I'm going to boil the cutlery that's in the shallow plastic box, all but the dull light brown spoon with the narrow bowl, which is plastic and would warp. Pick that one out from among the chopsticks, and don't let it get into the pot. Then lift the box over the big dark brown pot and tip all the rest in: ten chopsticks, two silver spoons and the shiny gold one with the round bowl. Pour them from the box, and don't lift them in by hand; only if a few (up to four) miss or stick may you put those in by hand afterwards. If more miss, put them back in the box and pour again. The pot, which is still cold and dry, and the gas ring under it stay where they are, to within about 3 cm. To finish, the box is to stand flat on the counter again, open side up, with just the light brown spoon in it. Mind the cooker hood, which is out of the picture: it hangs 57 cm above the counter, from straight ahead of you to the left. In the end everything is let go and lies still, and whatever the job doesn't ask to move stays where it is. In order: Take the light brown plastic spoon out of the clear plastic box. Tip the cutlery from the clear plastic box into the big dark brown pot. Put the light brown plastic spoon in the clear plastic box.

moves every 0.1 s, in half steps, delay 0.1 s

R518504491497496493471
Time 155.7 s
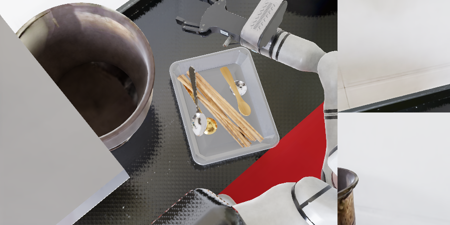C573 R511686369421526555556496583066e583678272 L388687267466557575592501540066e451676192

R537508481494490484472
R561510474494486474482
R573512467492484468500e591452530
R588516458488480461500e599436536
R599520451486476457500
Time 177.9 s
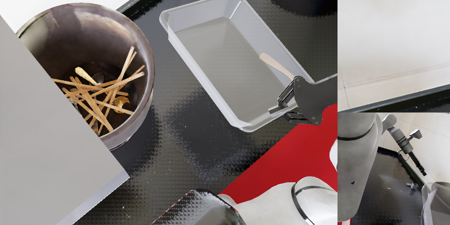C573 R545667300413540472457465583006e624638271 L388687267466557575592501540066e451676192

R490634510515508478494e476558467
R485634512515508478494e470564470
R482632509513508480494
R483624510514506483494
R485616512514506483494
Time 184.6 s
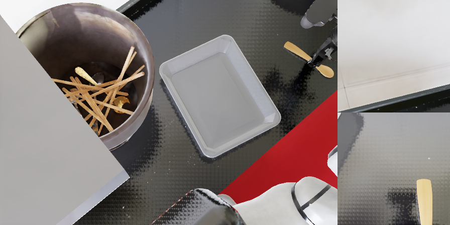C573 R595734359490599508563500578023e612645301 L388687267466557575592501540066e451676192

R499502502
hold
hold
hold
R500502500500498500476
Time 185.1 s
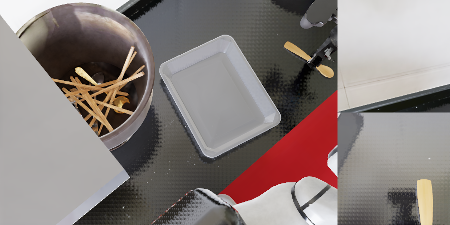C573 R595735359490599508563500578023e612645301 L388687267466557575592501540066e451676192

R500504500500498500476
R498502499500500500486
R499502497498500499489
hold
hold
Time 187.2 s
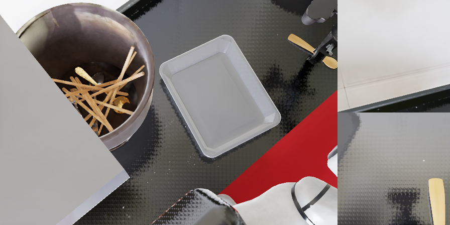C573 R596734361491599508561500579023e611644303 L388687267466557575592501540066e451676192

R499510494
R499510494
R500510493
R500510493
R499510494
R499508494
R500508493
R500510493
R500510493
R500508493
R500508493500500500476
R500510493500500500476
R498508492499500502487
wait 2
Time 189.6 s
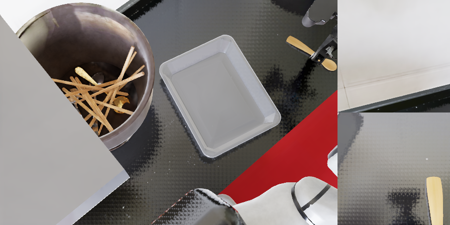C573 R596734360490599507561501579000e611644302 L388687267466557575592501540066e451676192

R508472520
R507480519500496500500
R505490511
R500492507
R498494503
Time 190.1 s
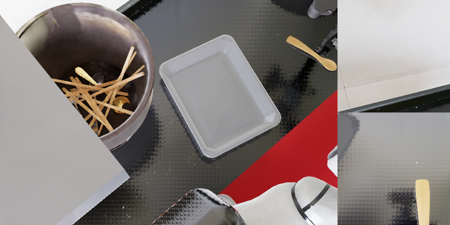C573 R598730363490599507560501580000e611642305 L388687267466557575592501540066e451676192

R499494504
R499494504
R501496503
R501496503
R501496503
R501496503
R501496503
R501496503
R501496503
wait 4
R500504500500500500530
R499508502500500500530
R500516500500502500522
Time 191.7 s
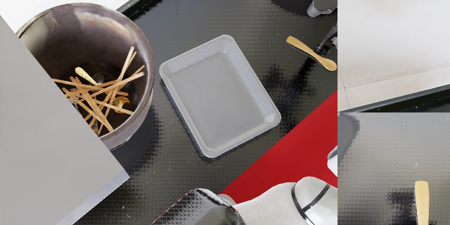C573 R597730364490599507560500580015e610641305 L388687267466557575592501540066e451676192

R498524499500500500506
R499526497
R498524499
R499518497
R499514497
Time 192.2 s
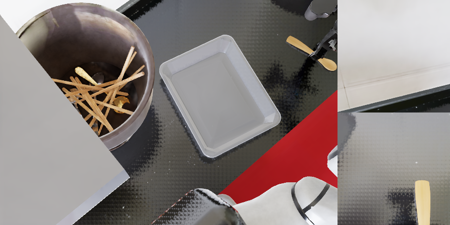C573 R597734364490599508560500580029e609643306 L388687267466557575592501540066e451676192

R499508497
R499506497
R499504497
R499504497
R499504497
R499504497
R499504497
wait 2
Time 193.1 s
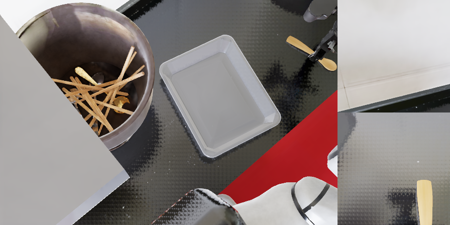C573 R597735364490599507560500580029e609644306 L388687267466557575592501540066e451676192

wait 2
R500502500500500500470
R500504500500500500470
R500504500500500500482
R500502500500502500486
R500502500500502500486
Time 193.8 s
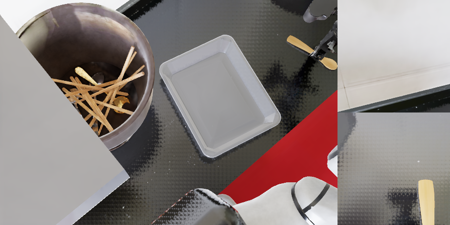C573 R597736364490599507560500580014e609644305 L388687267466557575592501540066e451676192

R500502500500500500486
hold
R500480500
R500458500
R502424501
R500406500
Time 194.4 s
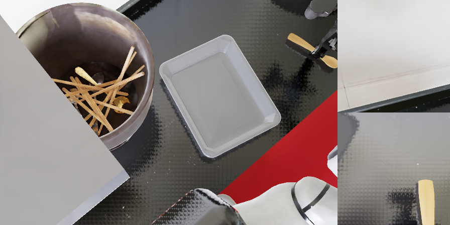C573 R597730363490599507560501580014e610642305 L388687267466557575592501540066e451676192

R467418480501488498490
R434436458501480498490
R409468441498474499490
R406490439498472499490
R400500434500472500490
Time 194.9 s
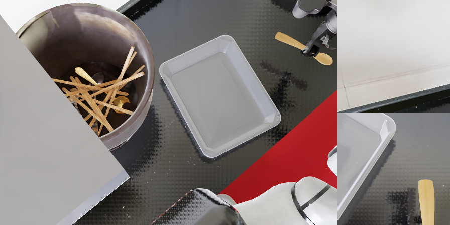C573 R582715355489599506549500587014e614636303 L388687267466557575592501540066e451676192

R396500437500472500490
R394500435500470500490
R394498438500470500490
R394498438500470500490
R392498442502470501490
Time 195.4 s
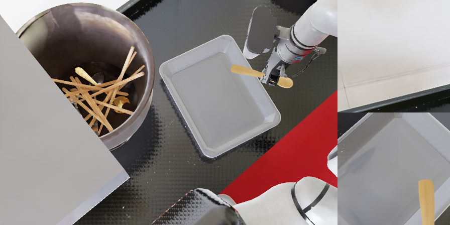C573 R555715338489599503526500597014e608642308 L388687267466557575592501540066e451676192

R407520449502474501490
R420542458499478502490
R452558475499488502490
R473566489
R495560497
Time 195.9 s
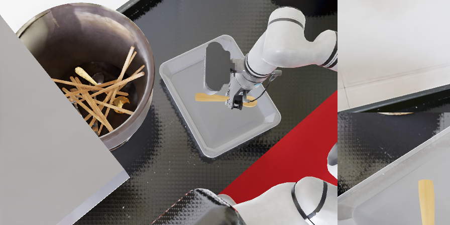C573 R537725327488599501509500600014e597650313 L388687267466557575592501540066e451676192

R497548498
R500532500
R501522498
R500510500
hold
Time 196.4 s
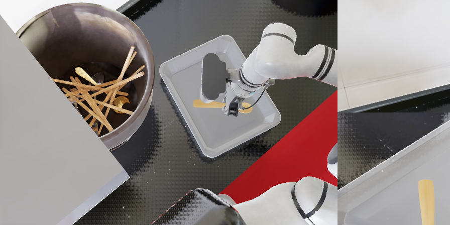C573 R536734327488599501509500600014e596655309 L388687267466557575592501540066e451676192

hold
hold
R500500500500498500531
R500500500500498500531
R500498500500500500525
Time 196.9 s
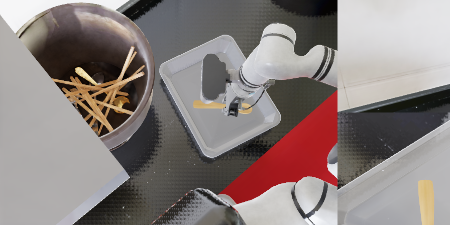C573 R536734327488599501509500600028e596655309 L388687267466557575592501540066e451676192

R500498500500500500508
R501478503
R499460504501498503500
R497440515502494516500
R498428521499492526500
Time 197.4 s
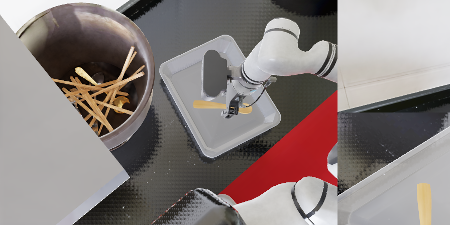C573 R535729327484599500507501600044e598654309 L388687267466557575592501540066e451676192

R501432530499490538500
R499442533499486545500
R503456531497492544500
R500464529496492541500
R496470524497494537500
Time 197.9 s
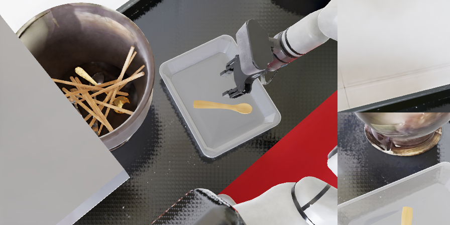C573 R534713335450587496493501600044e610649300 L388687267466557575592501540066e451676192

R494472520498494532500
R494478513498494525500
R495482511495496521500
R496488507497498512500
R496494502
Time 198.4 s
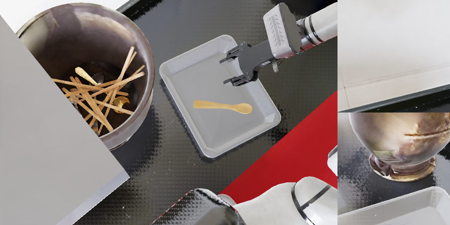C573 R533708339432573491487500599044e610651298 L388687267466557575592501540066e451676192

R497496498
hold
hold
hold
hold
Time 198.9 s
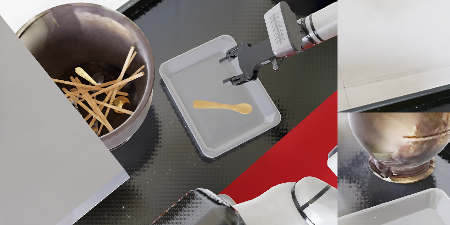C573 R532708339431572491487500599044e610651298 L388687267466557575592501540066e451676192

hold
hold
hold
hold
hold
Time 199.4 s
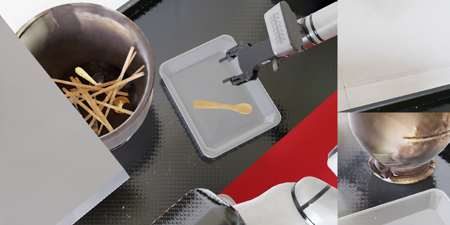C573 R532707339431572491487500599044e610651298 L388687267466557575592501540066e451676192

hold
hold
hold
hold
hold
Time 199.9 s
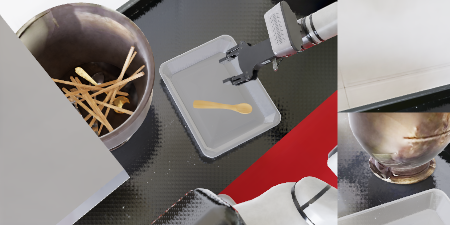C573 R532707339431572491487500599044e610651298 L388687267466557575592501540066e451676192

done
